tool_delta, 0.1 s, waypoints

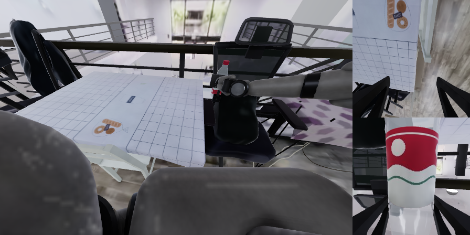R 267 279 575, 32 33 89, -94 2 33, 61. L -466 125 237, -18 97 17, -14 14 -98, 71. Base. Camera 457, 0 73 69, 100 0 0

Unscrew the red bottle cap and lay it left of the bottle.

R480501496500498501460 L502506504497502500501 B500500501
